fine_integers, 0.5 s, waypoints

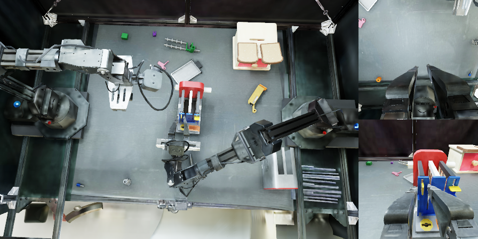R -23 11 100, 100 -5 2, -5 -100 4, 16. L 3 172 258, 1 -8 -100, -100 0 -1, 13. Camera -277 1 1035, 26 2 -97, 4 -100 -1
-2305,1114,10042,21594,-163,21921,1584,284,17157,25781,21778,-21867,952,1322

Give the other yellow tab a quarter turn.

-2206,1297,11513,21920,-623,21892,1600,309,17182,25780,21783,-21853,968,1357
